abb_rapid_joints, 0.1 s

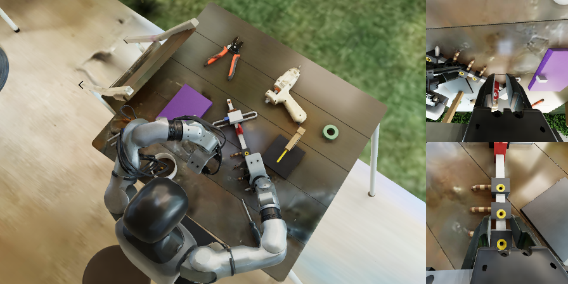R joints -86 -57 86 7 77 25 14, 346 -72 13, 37 52 -77, 81 -59 0, 30. L joints -131 42 -121 9 -6 -34 -53, 302 53 89, 17 0 -99, 2 100 0, 18. Camera 51 -151 1237, 23 19 -96, 61 -79 -1
T_ROB_R: MoveAbsJ [-86.0,-57.2,86.4,7.2,77.0,24.6,14.5], vmax, fine, tool0;
T_ROB_R: g_MoveTo 30.1;
T_ROB_L: MoveAbsJ [-131.4,42.0,-121.5,9.0,-5.8,-33.8,-53.4], vmax, fine, tool0;
T_ROB_L: g_MoveTo 18.5;

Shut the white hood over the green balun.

T_ROB_R: MoveAbsJ [-86.6,-54.6,85.6,7.1,79.5,26.5,11.1], vmax, fine, tool0;
T_ROB_R: g_MoveTo 19.0;
T_ROB_L: g_MoveTo 17.7;
